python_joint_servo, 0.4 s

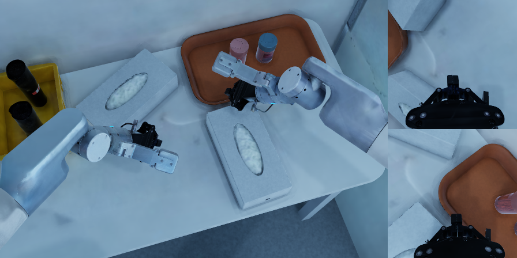R joints 69 48 -78 -84 47 38 21, 580 -173 97, 50 39 -77, 78 -59 21, 0. L joints -87 37 101 -86 -13 -1 -46, 492 34 94, 19 -52 -83, -71 51 -48, 0. Camera 97 38 1049, 39 -9 -92, -24 -97 0
right.servo_j([1.206, 0.838, -1.366, -1.458, 0.829, 0.666, 0.362])
right.gripper.move(0.000)
left.servo_j([-1.520, 0.647, 1.760, -1.495, -0.223, -0.014, -0.795])
left.gripper.move(0.000)

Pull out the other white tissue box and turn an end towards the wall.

right.servo_j([1.254, 0.674, -1.439, -1.295, 0.660, 0.529, 0.366])
left.servo_j([-1.522, 0.741, 1.755, -1.499, -0.240, 0.035, -0.783])
